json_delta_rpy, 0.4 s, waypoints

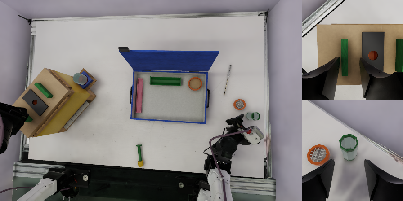R 291 -474 57, 62 -74 -28, -77 -64 0, 57. L 298 348 291, 48 53 -70, 77 -64 5, 37. Camera 327 -194 896, 5 13 -99, 4 -99 -13

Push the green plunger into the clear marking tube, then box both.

{"right": {"position": {"x": 0.3, "y": 0.1, "z": 0.1}, "rotation": {"roll": -0.1, "pitch": -0.4, "yaw": 0.0}, "grip": 0.55}, "left": {"position": {"x": -9.8, "y": -0.5, "z": 8.1}, "rotation": {"roll": 1.2, "pitch": 3.3, "yaw": -0.4}}}
